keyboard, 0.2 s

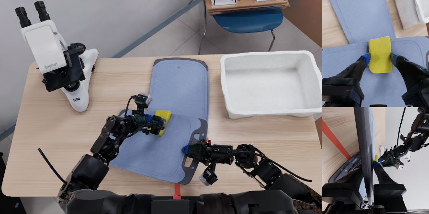R 29 854 216, -89 41 20, -39 -91 16, 7. L -62 880 337, 54 75 38, 83 -39 -41, 51. Camera 994, -5 91 40, 100 6 0

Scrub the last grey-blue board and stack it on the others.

R> x7 L> d25 r12 s9 i1 e3 l1 x41
